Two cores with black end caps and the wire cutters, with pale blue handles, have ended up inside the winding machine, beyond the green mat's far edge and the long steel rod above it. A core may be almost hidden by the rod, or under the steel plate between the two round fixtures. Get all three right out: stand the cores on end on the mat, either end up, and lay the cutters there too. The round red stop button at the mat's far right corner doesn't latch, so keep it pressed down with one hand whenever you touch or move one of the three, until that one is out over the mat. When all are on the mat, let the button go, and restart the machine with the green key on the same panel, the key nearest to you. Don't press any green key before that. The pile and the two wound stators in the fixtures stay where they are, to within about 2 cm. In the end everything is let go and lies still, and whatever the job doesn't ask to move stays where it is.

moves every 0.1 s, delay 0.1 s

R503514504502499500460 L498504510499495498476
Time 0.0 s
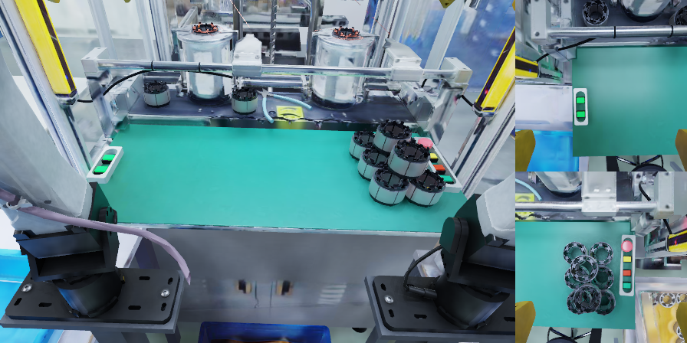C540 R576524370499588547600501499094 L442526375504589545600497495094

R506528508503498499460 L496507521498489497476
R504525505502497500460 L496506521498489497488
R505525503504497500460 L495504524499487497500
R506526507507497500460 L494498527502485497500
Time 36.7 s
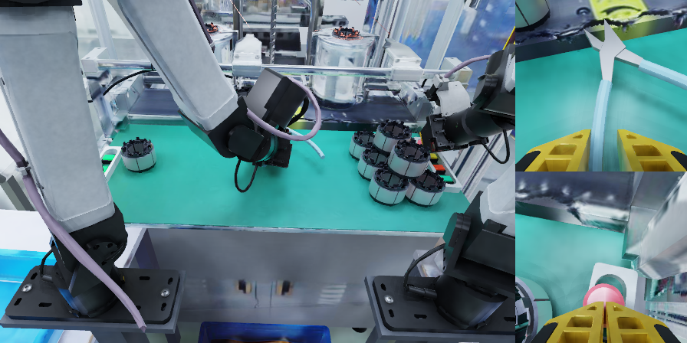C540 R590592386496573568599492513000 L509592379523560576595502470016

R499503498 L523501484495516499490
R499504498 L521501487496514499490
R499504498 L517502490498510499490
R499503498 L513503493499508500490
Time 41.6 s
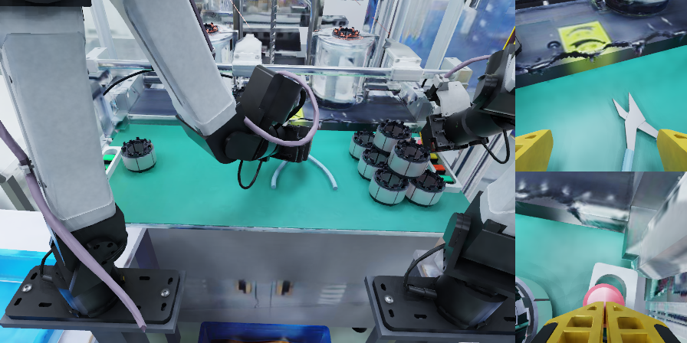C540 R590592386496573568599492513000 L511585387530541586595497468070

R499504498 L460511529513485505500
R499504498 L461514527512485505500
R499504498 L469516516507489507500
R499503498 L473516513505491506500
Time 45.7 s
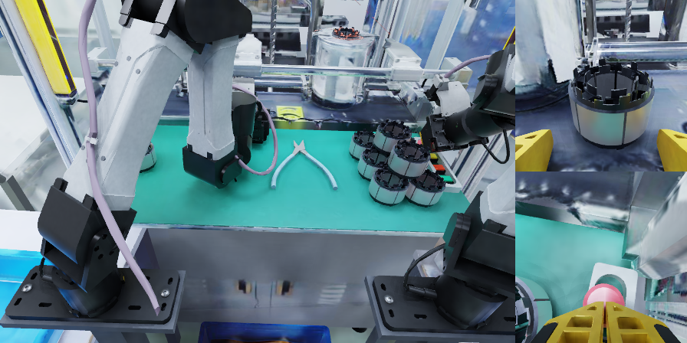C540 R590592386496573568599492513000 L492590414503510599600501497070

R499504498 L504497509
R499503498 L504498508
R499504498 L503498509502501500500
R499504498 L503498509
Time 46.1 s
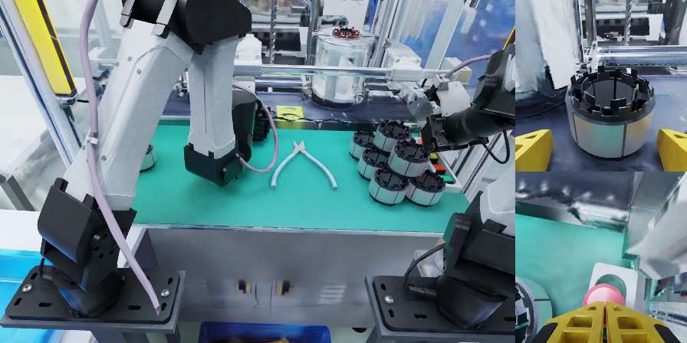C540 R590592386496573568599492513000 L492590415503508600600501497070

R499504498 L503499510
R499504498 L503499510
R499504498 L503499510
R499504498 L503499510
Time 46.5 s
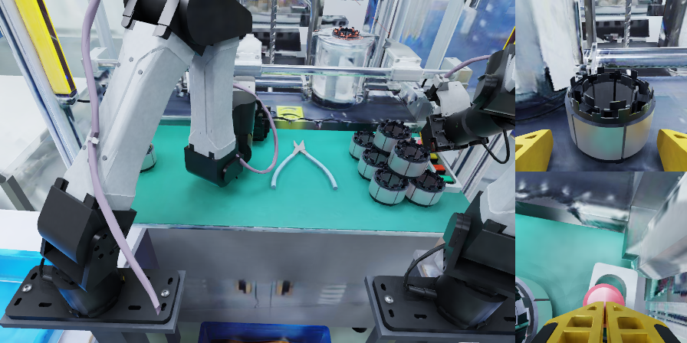C540 R590592386496573568599492513000 L492590415503508600600501497070

R499504498 L503499510
R499504498 L503499510
R499504498 L503499510
R499504498 L503499510
R499504498 L503499510
R499504498 L503499510
R499504498 L503499510
R499504498 L503499510
R499504498 L503499510
R499504498 L503499510
R499504498 L503499507
R499504498 L503498504
R499504498 L503498502
R499503498 L503498504
R499504498 L503497506
R499503498 L503497507
R499504498 L503497508
R499504498 L503496508
R499504498 L503497508
R499503498 L503496508
R499504498 L503496508
R499504498 L503497508
R499504498 L503496508
R499504498 L503496508
R499503498 L503496508
R499504498 L503496508
R499504498 L503496508
R499504498 L503496508
R499503498 L503496508
R499504498 L503496508
R499503498 L503496505
R499504498 L502496502
R499504498 L502497499499501500500
R499504498 L502497499
R499504498 L502497499
R499504498 L502497499
R499504498 L502497499
R499504498 L502497499
R499504498 L502497500
R499504498 L502496500
R499503498 L501496500
R499504498 L501496501
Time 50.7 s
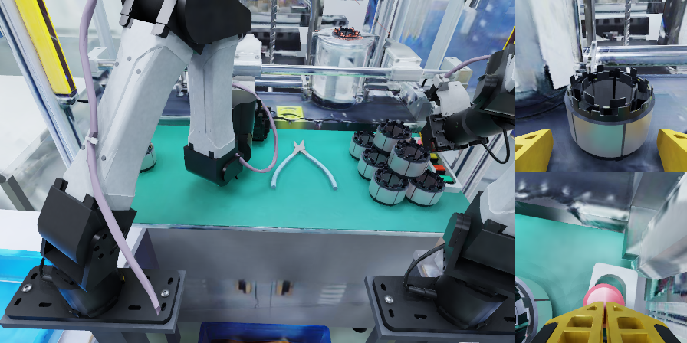C540 R590592386496573568599492513000 L493590414504510599600501496070

R499503498 L501496501
R499504498 L501496501
R499504498 L501496501
R499504498 L501496501
R499504498 L501496501
R499504498 L502498499501500500493
R499504498 L504500496501500500493
R499504498 L503500496
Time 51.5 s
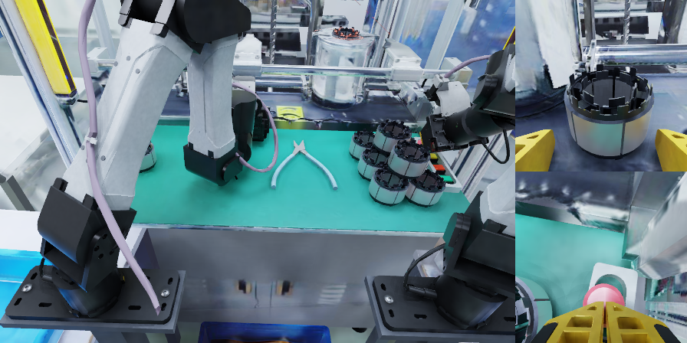C540 R590592386496573568599492513000 L493590414504510599600501496064

R499503498 L502500499
R499504498 L501500501
R499503498 L501500504
R499503498 L502500507502500500500
R499504498 L503500506
R499503498 L503500506
R499504498 L504500506
R499503498 L504500506
R499504498 L504500506
R499503498 L504500506
R499504498 L503500505
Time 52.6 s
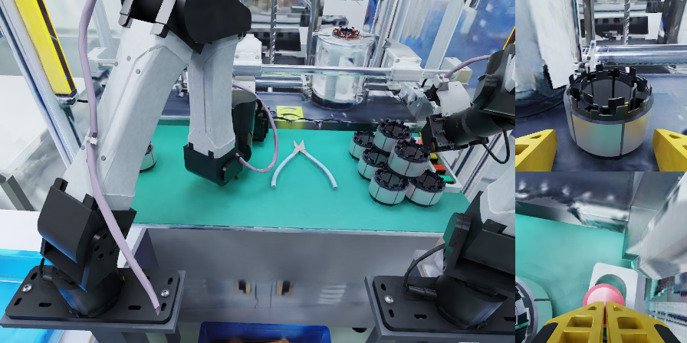C540 R590592386496573568599492513000 L493590414504509599600501496064

R499503498 L503500505
R499504498 L503500505
R499503498 L503500505
R499504498 L503500505
R499504498 L503500505
R499504498 L503500505
R499503498 L503499502501500500500
R499503498 L503498499500500500500
R499504498 L502498498
R499504498 L502497498
R499504498 L502498499
R499504498 L502497499
R499504498 L502497499
R499504498 L502497500
R499504498 L502497502
R499504498 L502497504
R499504498 L502497505
R499504498 L502497507501500500500
R499504498 L503497509
R499503498 L503497509
R499504498 L503497509
R499504498 L503496509
R499504498 L503496509
R499504498 L503496509
R499504498 L503496509
R499503498 L503497509
R499504498 L503497509
R499504498 L503496509
R499504498 L503496509
R499504498 L503496509
R499504498 L503497509
R499504498 L503496509
R499504498 L503499509502500500500
R499503498 L504501510
R499504498 L504501510
R499503498 L504501510
R499504498 L504501510
R499504498 L504501510
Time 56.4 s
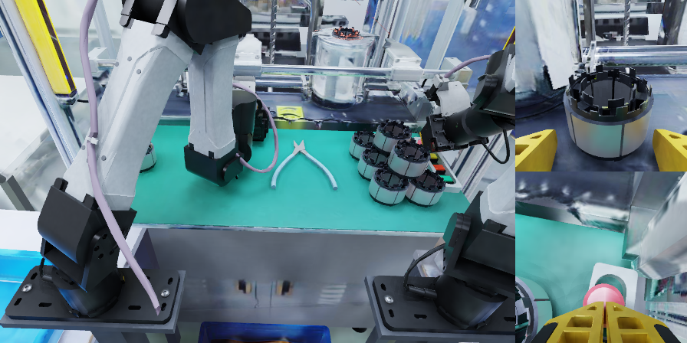C540 R590592386496573568599492513000 L493590415504509600600501496064

R499504498 L504501510
R499504498 L504501510
R499504498 L504501510
R499503498 L504501510
R499503498 L504501510
R499504498 L504501510
R499504498 L504501510
R499503498 L504501510
R499503498 L504501510
R499504498 L504501510502500500477
R499503498 L504501510502500500477
R499504498 L500500500500500500488
R499504498 L500500500
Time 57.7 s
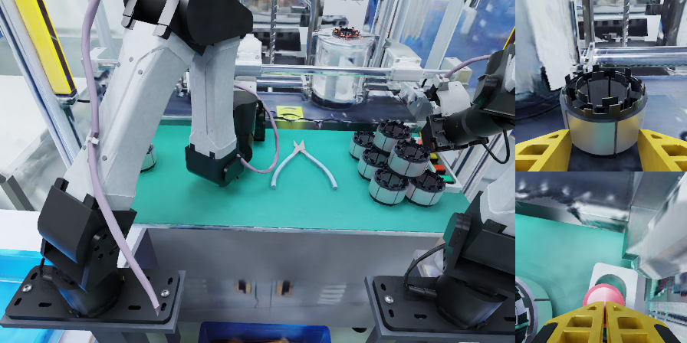C540 R590592386496573568599492514000 L493590415504508600600501496043

R499504498
R499504498
R499504498 L500500500500500500507
R499503498 L500500500500500500507
R499504498 L500500500500500500505
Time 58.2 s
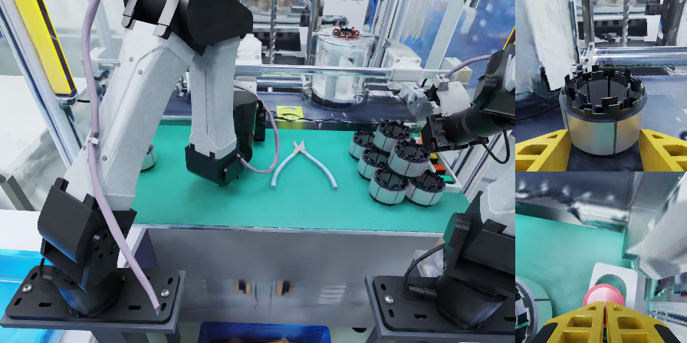C540 R590592386496573568599492514000 L493590415504508600600501496049

R499504498
R499503498
R499504498
R499503498 L500502497499500500500
R499504498 L500502494497501500500
R499504498 L500503490497501500500
R499503498 L500502486496500500500
R499504498 L498501485497501502500
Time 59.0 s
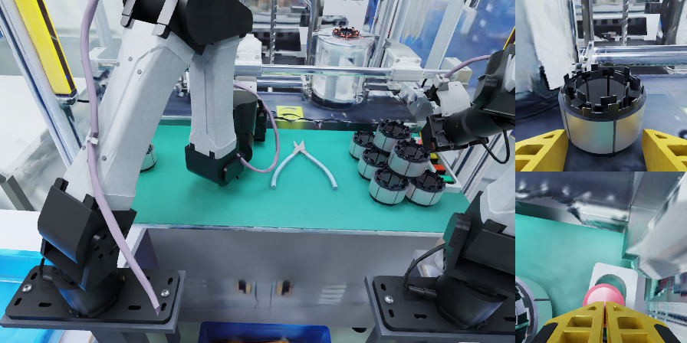C540 R590592386496573568599492514000 L493590414504510599600502495049

R499504498 L496499485498501504500
R499504498 L496498486498501506500
R499504498 L496496486499502508500
R499504498 L495495485499503510500
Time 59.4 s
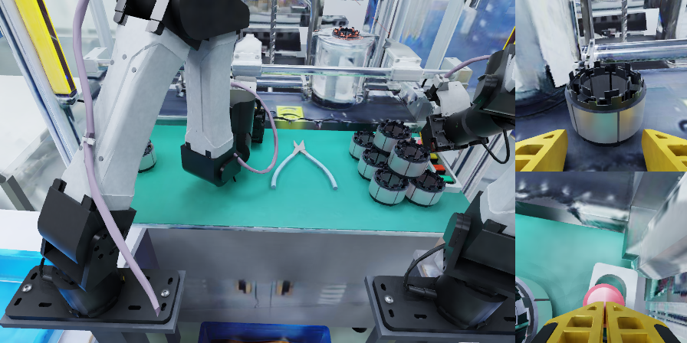C540 R590592386496573568599492514000 L492589412505511599600507494049

R499504498 L494495485499503512500
R499504498 L493493484499504514500
R499503498 L492492483499505517500
R499504498 L490492483499505520500
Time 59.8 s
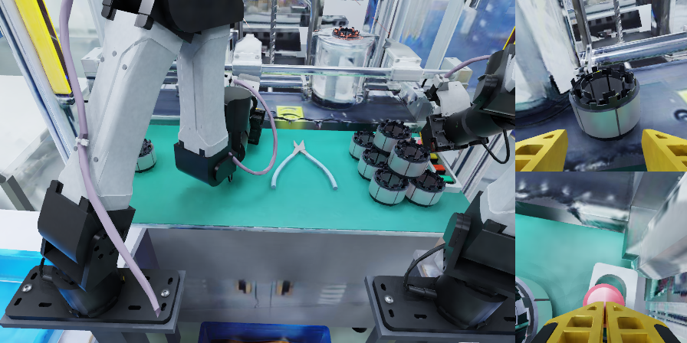C540 R590592386496573568599492514000 L492586409509511599597520489049

R499503498 L487493483499506523500
R499504498 L486496484499506525500
R499504498 L487498484499506526500
R499504498 L488500486499507527500
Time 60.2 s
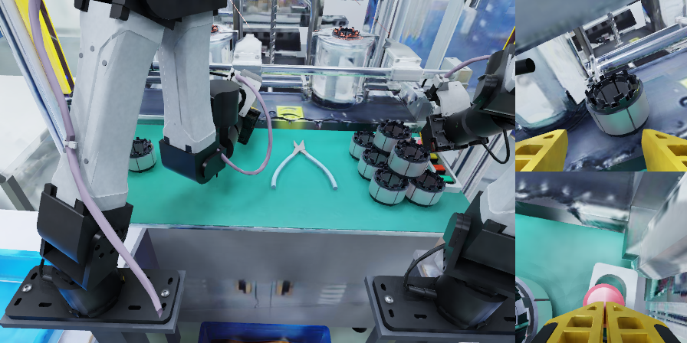C540 R590592386496573568599492514000 L489582406513511599589542483049

R499504498 L488501486499507527500
R499504498 L488502488500507527500
R499504498 L489503489500507527500
R499503498 L490505490500507527500
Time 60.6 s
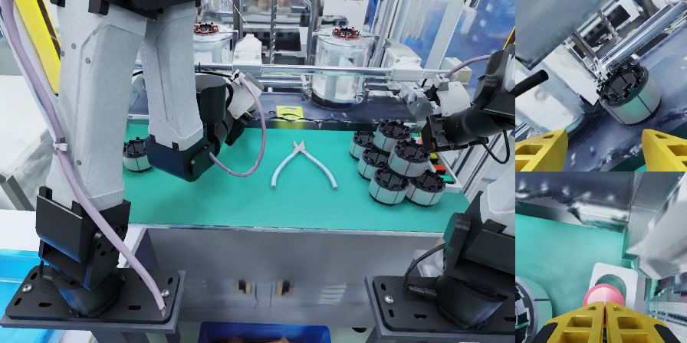C540 R590592386496573568599492514000 L486580404517513598573565479049

R499503498 L490505491500507527500
R499504498 L491507492500506527500
R499504498 L491508493500506526500
R499504498 L491509494500506525500
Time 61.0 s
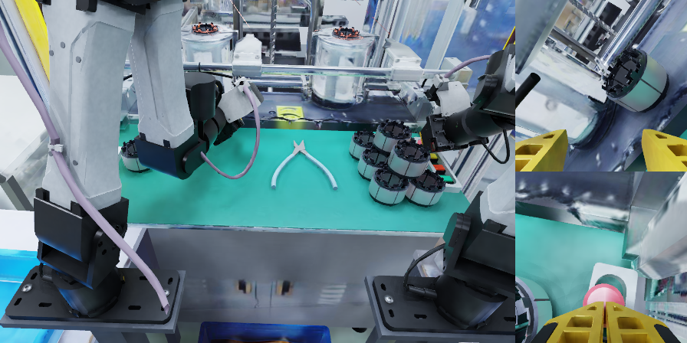C540 R590592386496573568599492514000 L484580405520514597552582477049

R499504498 L490510495500506525500
R499503498 L491511496501506524500
R499504498 L493511497501506523500
R499504498 L495511495500504516500
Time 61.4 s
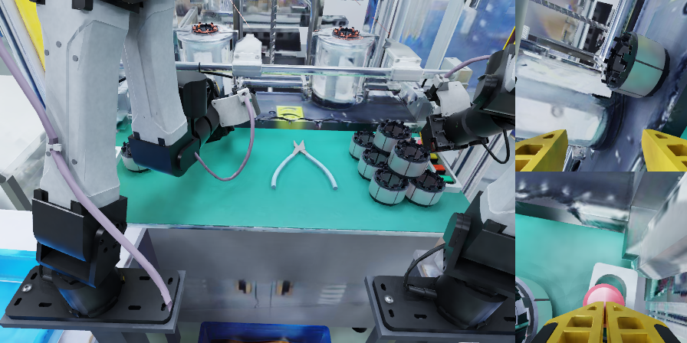C540 R590592386496573568599492514000 L481580406522516596526594478049

R499503498 L496513496500504515500
R499503498 L495515498500504516500
R499503498 L494516498498502513500
R499504498 L495516499499502513500
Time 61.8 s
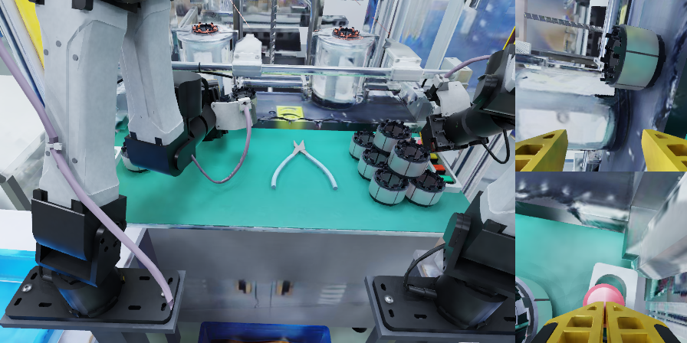C540 R590592386496573568599492514000 L481581406524516596511598481049

R499503498 L496514501500503513500
R499504498 L496514500499502509500
R499504498 L497511499498501505500
R499504498 L498509498
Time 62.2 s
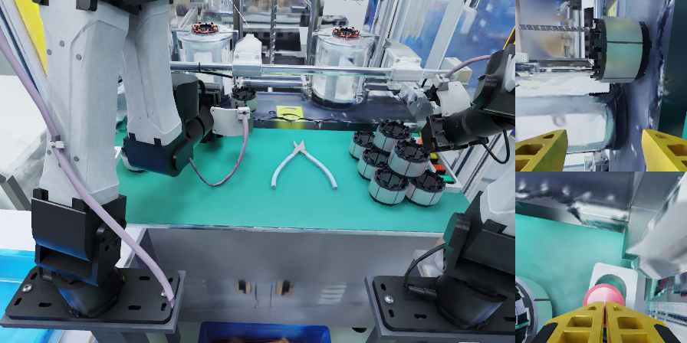C540 R590592386496573568599492514000 L480583407525517595501598482049

R499504498 L498508498
R499504498 L497509498498498499500
R499503498 L497509498497498499500
R499504498 L497508498497498499500
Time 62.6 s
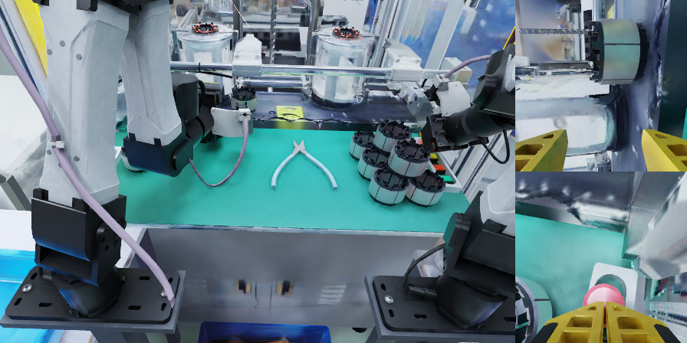C540 R590592386496573568599492514000 L480584406526518595500598482049

R499504498 L497505498
R499503498 L498505498
R499504498 L498505498
R499503498 L498504499
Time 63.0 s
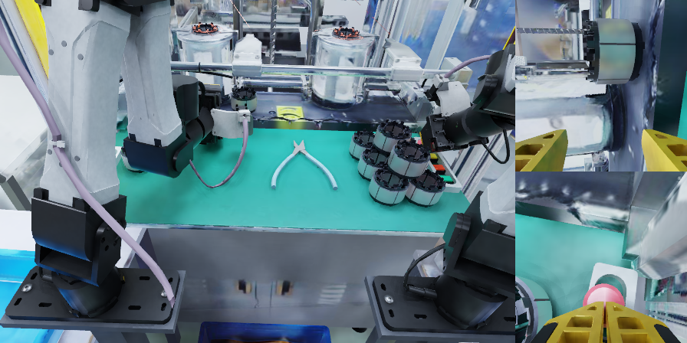C540 R590592386496573568599492514000 L480584406525518595501598481049

R499504498 L499503499
R499503498 L499502499
R499504498
R499503498
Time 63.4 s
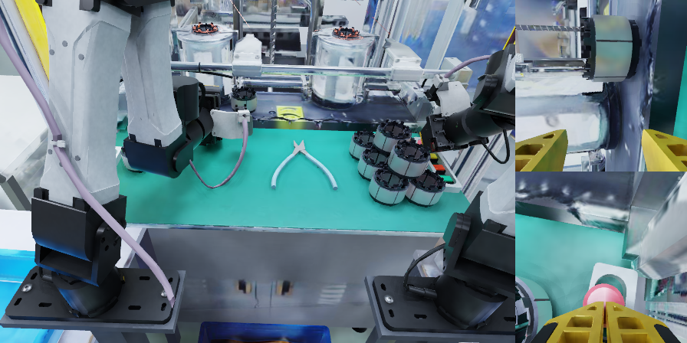C540 R590592386496573568599492514000 L480585406525519595501598480049

R499504498
R499504498
R499504498
R499504498
R499503498
R499504498
R499503498
R499504498 L500501499500500500460
R499503498 L500500499500500500460
R499504498 L500500499500500500472
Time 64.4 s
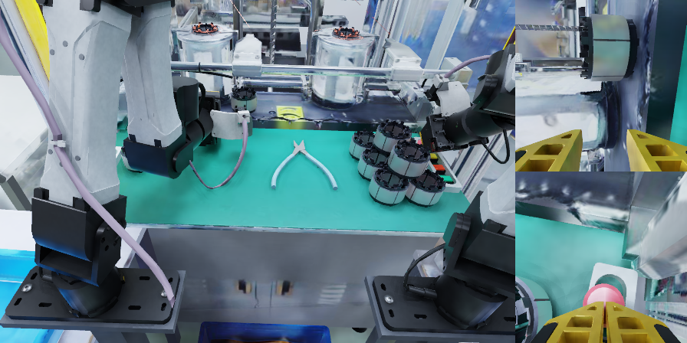C540 R590592386496573568599492514000 L480585406524520595501598479010

R499503498 L500498500501500500491
R499504498 L500498500
R499504498
R499504498
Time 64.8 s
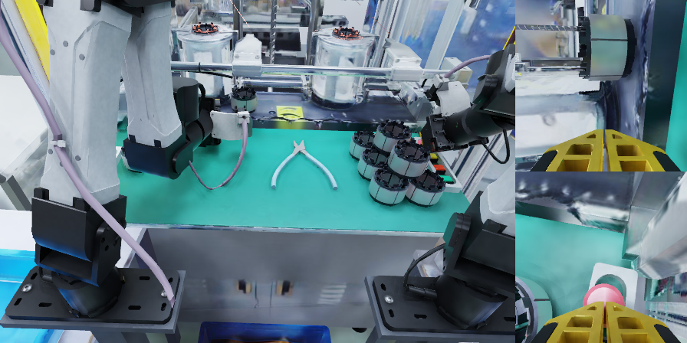C540 R590592386496573568599492514000 L480585406524519595501598480000

R499503498
R499504498
R499503498 L502500507
R499503498 L502500514501501500500
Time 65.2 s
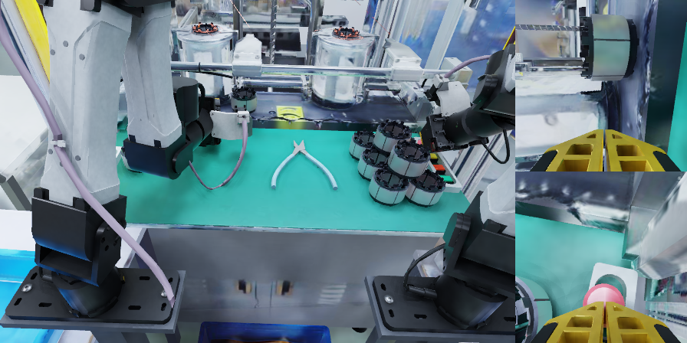C540 R590592386496573568599492514000 L480585406524519595501598480000

R499504498 L503498521503501500500
R499504498 L504495526504501499500
R499504498 L504495525504501499500
R499504498 L504495523503502500500
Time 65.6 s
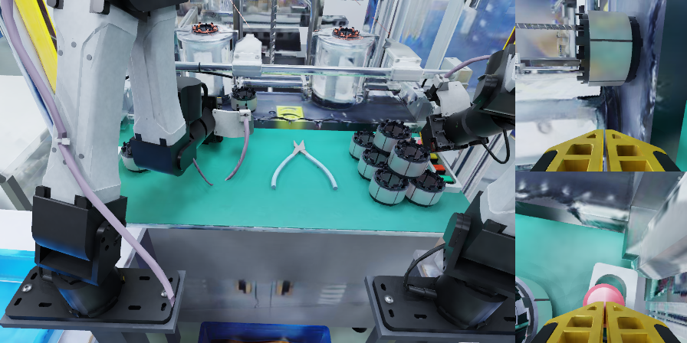C540 R590592386496573568599492514000 L480586412524517596502598482000

R499504498 L504496521503502500500
R499503498 L504495521503502500500
R499503498 L505495520503502500500
R499504498 L505495520503502500500
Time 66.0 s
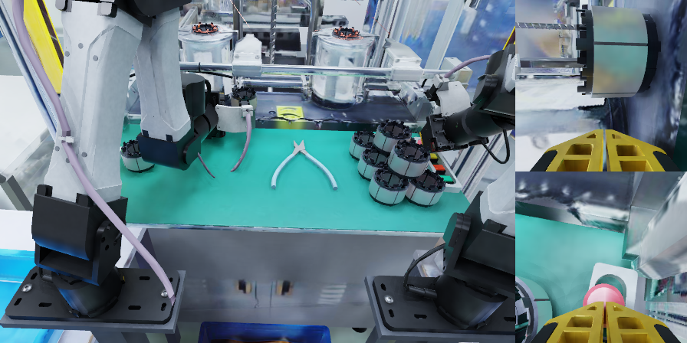C540 R590592386496573568599492514000 L481586416524516596503599483000

R499503498 L505495519503502500500
R499504498 L504495517503502500500
R499503498 L503495513503502500500
R499503498 L502496509
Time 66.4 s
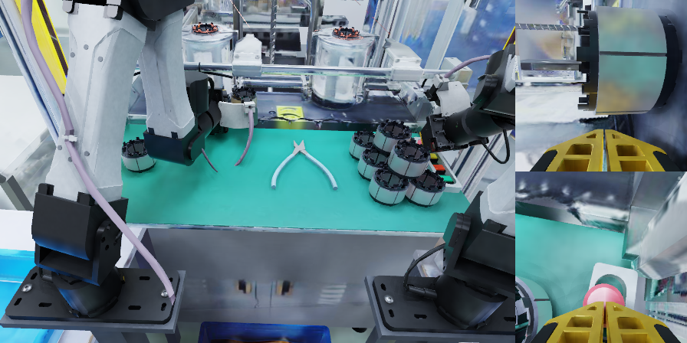C540 R590592386496573568599492514000 L482586420524514596503599485000

R499504498 L507496509502501500500
R499504498 L511494511
R499503498 L515493512502500500500
R499504498 L517494511
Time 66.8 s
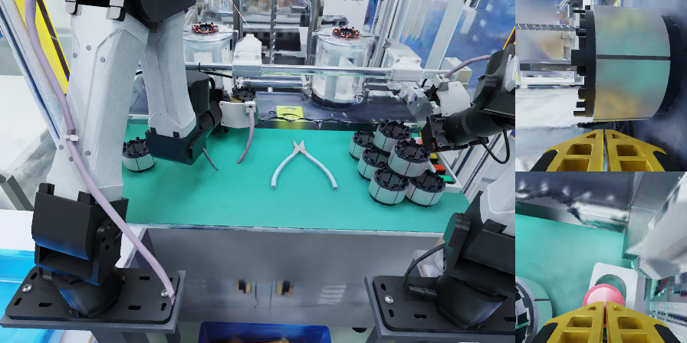C540 R590592386496573568599492514000 L483586421524514596503599485000

R499504498 L521494510502498500500
R499504498 L522494510502497500500
R499504498 L527495510502497500500
R499504498 L530494509502498499500
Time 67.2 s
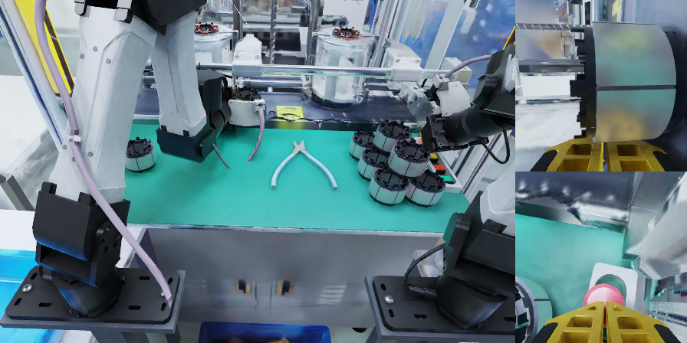C540 R590592386496573568599492514000 L487586423519514597502599485000

R499503498 L531495508
R499504498 L532494506
R499503498 L532494506
R499504498 L532494505
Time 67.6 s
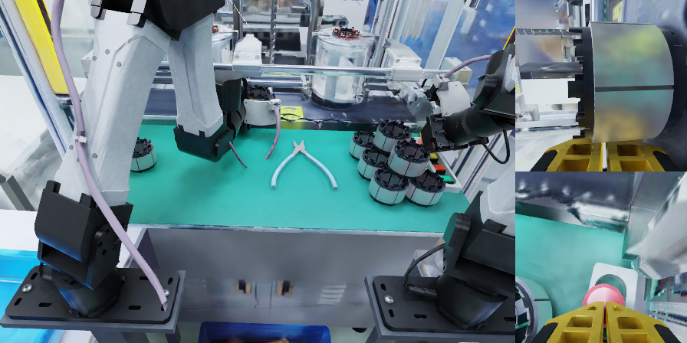C540 R590592386496573568599492514000 L494586424516514598502599486000

R499503498 L526494504
R499503498 L526495504501502498500
R499504498 L525495504
R499503498 L528495504501503498500
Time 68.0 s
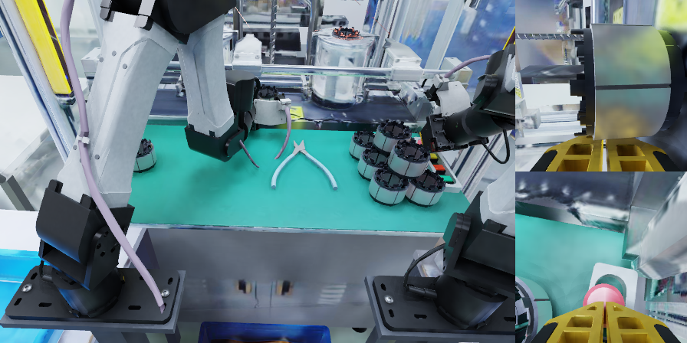C540 R590592386496573568599492514000 L498586424514514598502599486000

R499504498 L524495503501504498500
R499503498 L522495504501504498500
R499503498 L523495504501504498500
R499503498 L525494504501504498500
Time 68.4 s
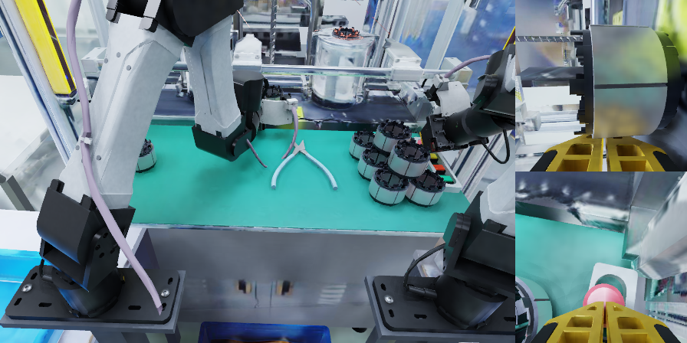C540 R590592386496573568599492514000 L501586424513514598502599486000

R499503498 L526495503501505498500
R499504498 L526495503501505498500
R499504498 L523495503501505498500
R499504498 L520495503501505498500
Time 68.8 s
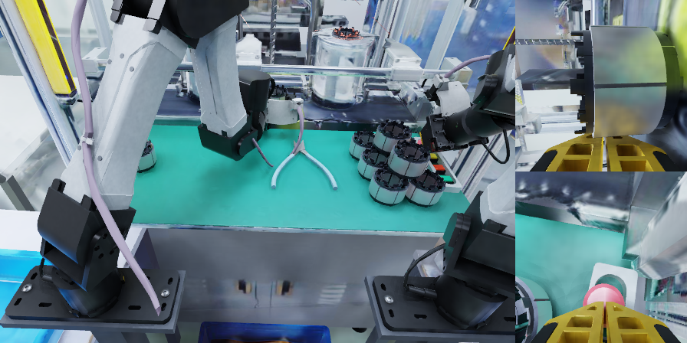C540 R590592386496573568599492514000 L504586424513514598502599486000

R499504498 L518495502501505498500
R499504498 L518495502501505498500
R499504498 L516495501501505498500
R499504498 L511497501501504499500
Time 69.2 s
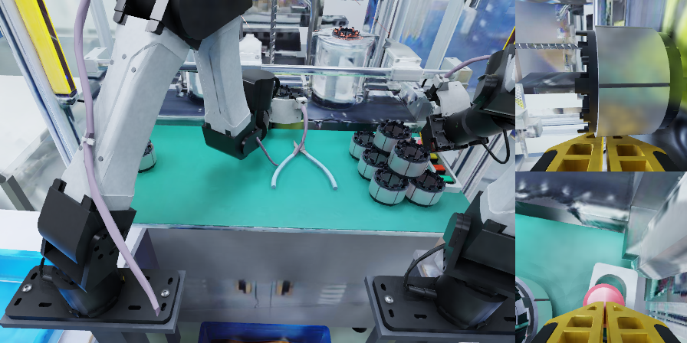C540 R590592386496573568599492514000 L507586424515514598503599486000

R499504498 L506498501
R499504498 L503499501
R499504498
R499503498
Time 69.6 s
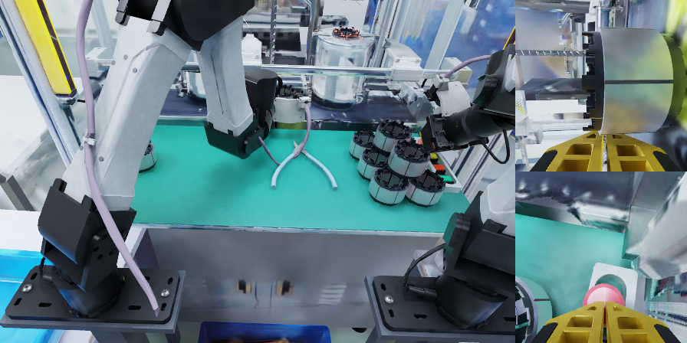C540 R590592386496573568599492514000 L508585424517513598503599486000

R499504498
R499503498
R499504498
R499504498 L498499493499498498500
R499503498 L498498486498497497500
R499503498 L496496471496495494500
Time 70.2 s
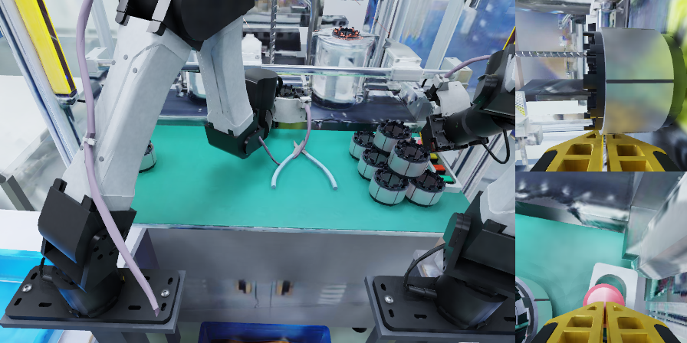C540 R590592386496573568599492514000 L509586423518514597504599485000

R499503498 L493493458494493492500
R499503498 L489488468496492492500
R499504498 L482480471496487489500
R499504498 L478480468494484488500
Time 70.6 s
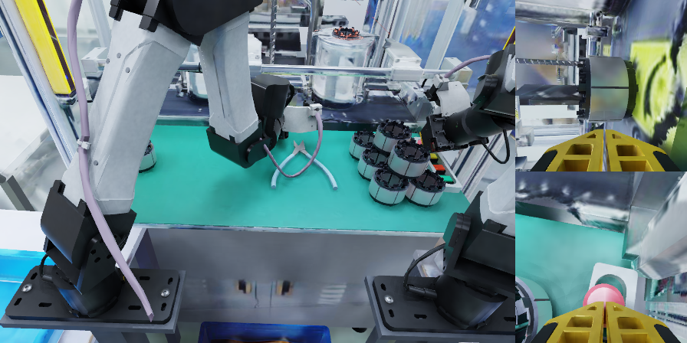C540 R590592386496573568599492514000 L513586412520520596509597477000

R499504498 L476477463494482486500
R499503498 L480467463494481482500
R499503498 L478465464492478480500
R499503498 L478458470493476478500
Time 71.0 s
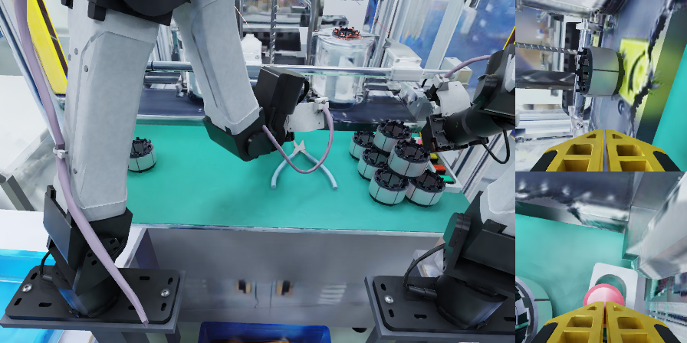C540 R590592386496573568599492514000 L512581397512536592521590462000

R499503498 L480453476494475475500
R499503498 L483449488495475474500
R499504498 L489443497497475471500
R499504498 L492442505498475471500
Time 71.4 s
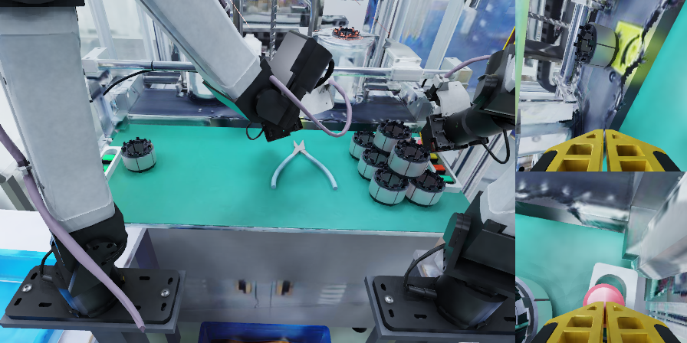C540 R590592386496573568599492514000 L510573391503549587539580453000

R499504498 L494446509497476472500
R499504498 L495450515497476473500
R499504498 L496454518496477473500
R499504498 L496462524495477474500
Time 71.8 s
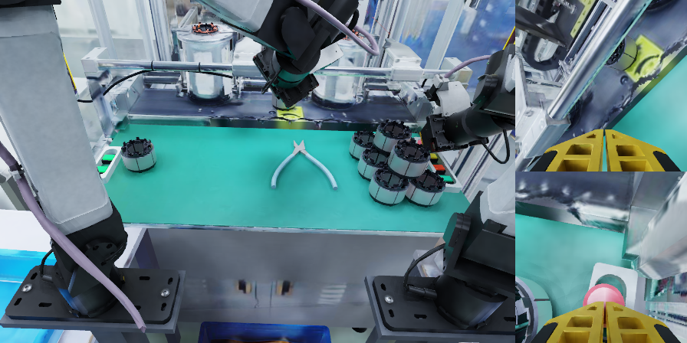C540 R590592386496573568599492514000 L513558393499559581563563455000

R499503498 L495474528492477477500
R499504498 L495485531491478479500
R499503498 L496489532491478480500
R499503498 L497494533491477481500
